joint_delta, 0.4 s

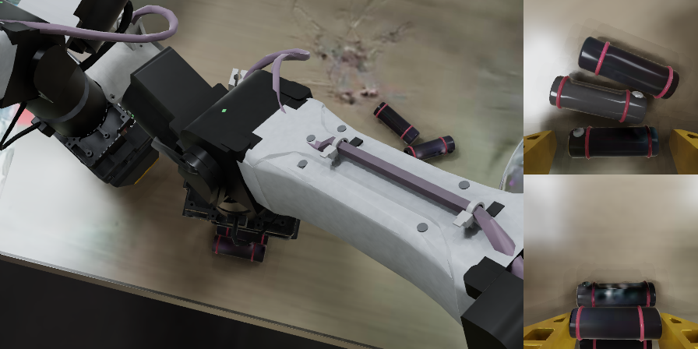R joints 57 122 92 -54 13 56, 263 41 32, 24 -3 -97, 1 -100 3, 50. L joints -16 97 52 -32 4 14, 309 200 17, 21 -13 -97, -51 -86 0, 75. Camera 2 0 703, 40 5 -92, 21 -98 4

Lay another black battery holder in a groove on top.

R500500503500496500534 L500500500500500499469
